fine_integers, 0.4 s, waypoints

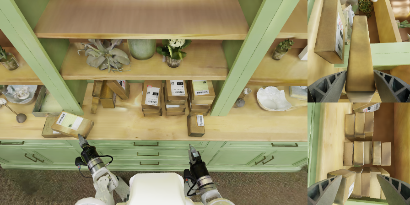R 335 -185 117, 96 25 -15, 14 4 99, 57. L 411 401 104, 82 57 1, 2 -5 100, 40. Camera -3 3 1085, 54 0 -84, -1 -100 -1
33518,-18519,11729,11647,15207,13058,5703,41080,40114,10440,8971,16201,16849,3969

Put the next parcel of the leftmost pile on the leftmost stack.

33522,-18517,11726,11664,15205,13066,5700,36831,29367,16649,10446,12103,16178,0
